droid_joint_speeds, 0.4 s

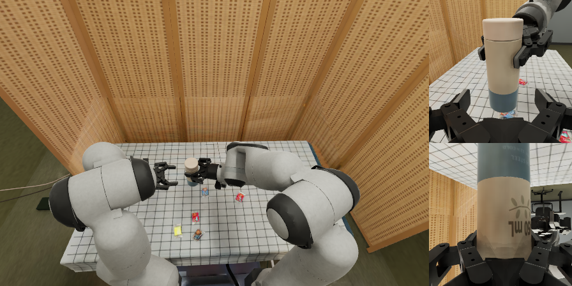R joints 33 4 -6 -142 121 126 -15, 448 133 230, 27 93 -26, -96 28 0, 60. L joints -16 8 43 -145 -75 92 108, 428 204 201, 23 -94 -26, -97 -23 0, 85. Camera -113 37 1080, 65 -2 -76, 1 -100 3

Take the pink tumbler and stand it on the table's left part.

[0.00, 0.00, 0.00, 0.00, 0.00, 0.00, 0.00, 0.77, -0.10, 0.01, -0.16, -0.06, -0.22, 0.14, 0.02, 0.00]
